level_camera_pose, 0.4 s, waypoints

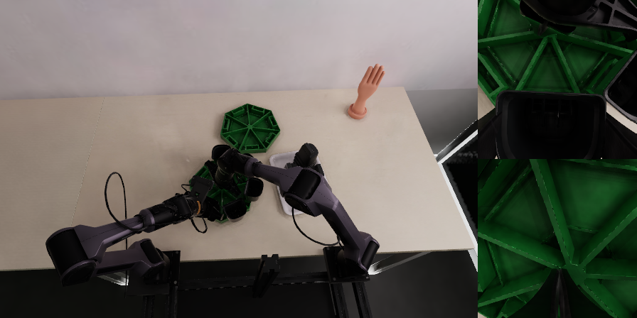R -76 970 454, -22 97 6, 71 20 -68, 0. L -114 902 351, 21 90 39, 90 -2 -44, 74. Camera 1010, -1 86 50, 100 1 0
R481743363478597506571520432000 L472725338521590539590498456074

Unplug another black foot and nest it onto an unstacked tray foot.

R484749361483599502571514431000 L472724338521589539590498457057
